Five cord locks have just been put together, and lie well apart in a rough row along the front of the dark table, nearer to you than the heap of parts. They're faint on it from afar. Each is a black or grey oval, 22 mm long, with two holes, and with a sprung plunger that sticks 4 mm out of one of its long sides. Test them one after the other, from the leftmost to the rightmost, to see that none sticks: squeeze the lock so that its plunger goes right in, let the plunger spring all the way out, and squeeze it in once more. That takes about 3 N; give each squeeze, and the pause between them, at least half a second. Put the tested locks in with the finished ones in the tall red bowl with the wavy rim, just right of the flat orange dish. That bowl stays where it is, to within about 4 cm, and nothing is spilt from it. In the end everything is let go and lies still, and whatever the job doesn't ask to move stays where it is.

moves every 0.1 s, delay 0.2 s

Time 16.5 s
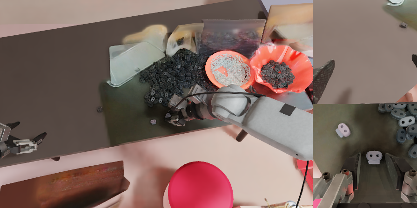C563 R503712346448582524542499591031e609619273 L393684325528564572593500464099e365598187

R500501500500500500495
R500501500500500499495
R500501499500500500495
R500501499500500500505
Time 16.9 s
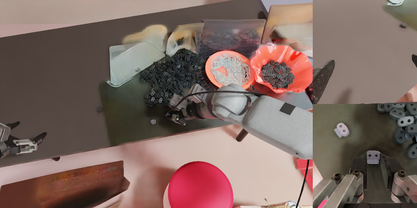C563 R503712346448582524541499591021e609619273 L393684325528564572593500464099e365598187

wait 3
R502490499
R503480499
R517470502500501500500
R529466503501502501500e522473488
R550468506501505501500e531470478
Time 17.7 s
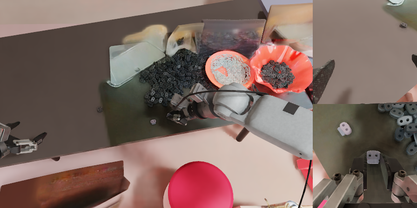C563 R505708345448582523541500591021e611617271 L393684325528564572593500464099e365598187

R560471506501507500500
R567475510501509500500
R566477511500509500500
R567478517501510500500
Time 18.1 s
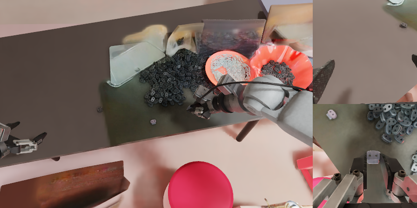C563 R525698347450582528549500587021e622607263 L393684325528564572593500464099e365598187

R568480522501511500500
R568484527501512500500
R567486531501512500500
R566488535501512501500
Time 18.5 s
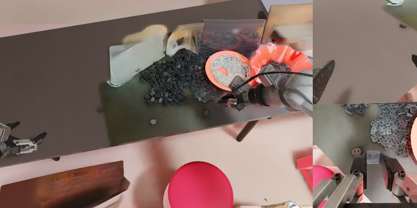C563 R552691352455583534560500580021e630602252 L393684325528564572593500464099e365598187

R567490539501512500500
R566494543501511500500
R562496546502509500500
R559505548501507500500
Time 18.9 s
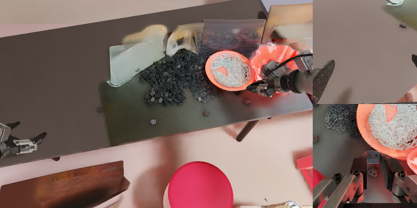C563 R578688365460583540572501570021e630601251 L393684325528564572593500464099e365598187

R558511549501506499500
R546521540500504499500
R537528530
R522530516
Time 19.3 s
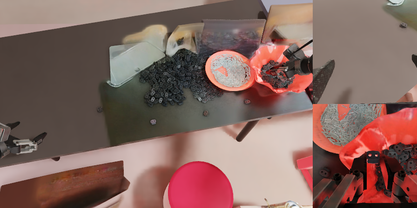C563 R597691382463582544576500565021e623603263 L393684325528564572593500464099e365598187

R513527506
R506514501
R500504501
R499497503
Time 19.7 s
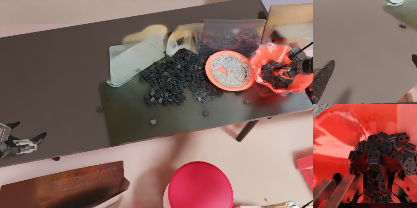C563 R605703387465583544578500563021e613610272 L393684325528564572593500464099e365598187

R498496503
R498497503
R498497502
R498497502
R499497501
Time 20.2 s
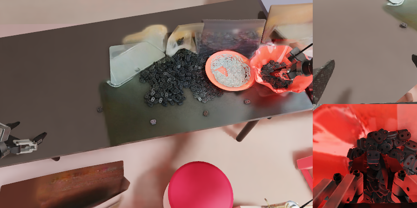C563 R605703388464583544578500563021e612611273 L393684325528564572593500464099e365598187

R500498501
hold
hold
hold
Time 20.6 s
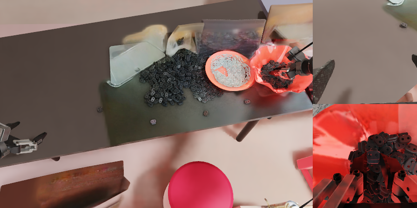C563 R604703388464582544578500563021e612610273 L393684325528564572593500464099e365598187

hold
R501500500501500500516
R500500500501500500516
R500501499500500500512
R498501499
R499501500
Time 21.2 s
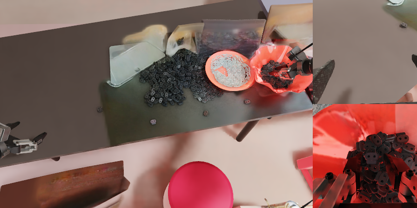C563 R605702388464582545578500563034e613610272 L393684325528564572593500464099e365598187

hold
hold
R500489500
R499478499
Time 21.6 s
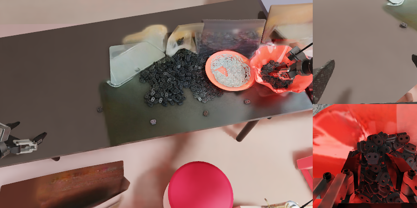C563 R605702388464582545578500563036e613610272 L393684325528564572593500464099e365598187

R489466498
R477463496
R453468491
R438473487
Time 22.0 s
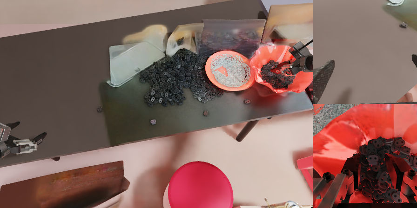C563 R603694387465582545579500562036e618606268 L393684325528564572593500464099e365598187

R428483482502497502500
R426488482503497503500
R427497480502497503500
R427500479502497503500
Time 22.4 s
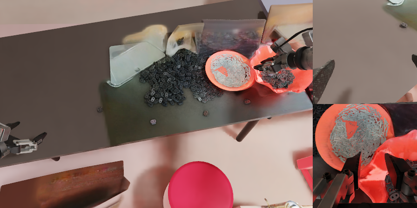C563 R578685382464581547579499562036e624602261 L393684325528564572593500464099e365598187

R429502480502498503500
R430504480502498503500
R429506480503497503500
R428507479503497503500
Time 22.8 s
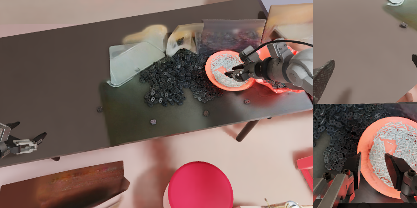C563 R555685376461578549578500563036e624606260 L393684325528564572593500464099e365598187

R430508479503498503500
R429508480503498504500
R430510480503498504500
R431511480503498503500e477516519
